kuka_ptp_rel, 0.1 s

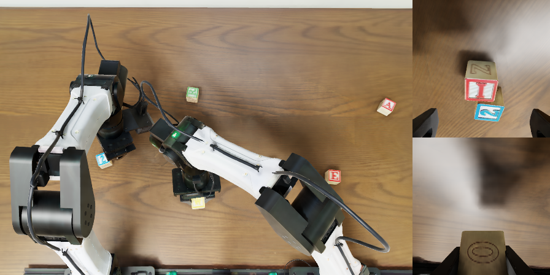R joints 52 125 92 -71 -15 44, 184 56 55, -34 -2 -94, 10 -99 -2, 30. L joints -4 108 73 -61 -9 58, 315 263 68, -10 17 -98, -87 -50 0, 70. Camera 38 36 920, 33 0 -95, 0 -100 0

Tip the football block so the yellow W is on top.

R: PTP_REL {A1 0.13, A2 0.37, A3 0.32, A4 -0.21, A5 -0.26, A6 0.20}
R: GRIP(20.1)
L: PTP_REL {A1 0.07, A2 0.06, A3 -0.06, A4 0.08, A5 0.07, A6 0.29}
L: GRIP(69.8)
